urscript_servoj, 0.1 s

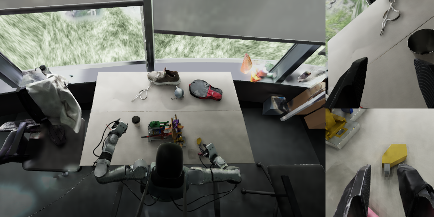R joints -26 -93 91 -2 74 -51 15, 214 -232 43, 70 53 -48, 59 -81 -3, 30. L joints -140 128 -150 -13 -51 -2 -10, 304 299 155, 89 -15 -42, -36 -80 -47, 53. Camera -92 37 1154, 46 1 -89, 7 -100 2
servoj([-0.4609, -1.6211, 1.5881, -0.0289, 1.2834, -0.8856, 0.2605]) # right
rq_move(162) # right
servoj([-2.4362, 2.2384, -2.6164, -0.2221, -0.8855, -0.0263, -0.1702]) # left
rq_move(90) # left

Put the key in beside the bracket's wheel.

servoj([-0.4079, -1.5864, 1.6098, 0.0186, 1.2477, -0.9418, 0.1852]) # right
rq_move(161) # right
rq_move(87) # left
